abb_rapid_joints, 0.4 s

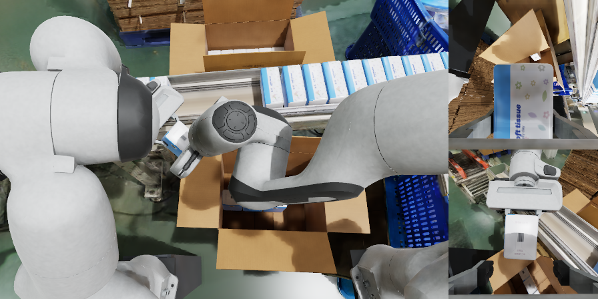R joints 26 11 28 -135 -26 168 69, 324 156 222, 25 32 -91, 80 -60 1, 76. L joints -27 29 33 -125 -50 83 34, 382 235 145, -58 -70 -40, 77 -64 1, 49. Camera 49 80 906, 35 1 -94, -4 -100 -3
T_ROB_R: MoveAbsJ [25.9,11.2,28.0,-134.9,-26.5,168.0,68.6], vmax, fine, tool0;
T_ROB_R: g_MoveTo 76.2;
T_ROB_L: MoveAbsJ [-26.5,29.4,33.3,-125.4,-49.7,83.0,34.3], vmax, fine, tool0;
T_ROB_L: g_MoveTo 48.9;

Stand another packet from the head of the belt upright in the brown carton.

T_ROB_R: MoveAbsJ [27.1,11.9,26.8,-133.6,-27.7,168.8,71.3], vmax, fine, tool0;
T_ROB_R: g_MoveTo 77.5;
T_ROB_L: MoveAbsJ [-26.3,29.8,32.7,-126.4,-51.3,81.7,33.4], vmax, fine, tool0;
T_ROB_L: g_MoveTo 44.7;
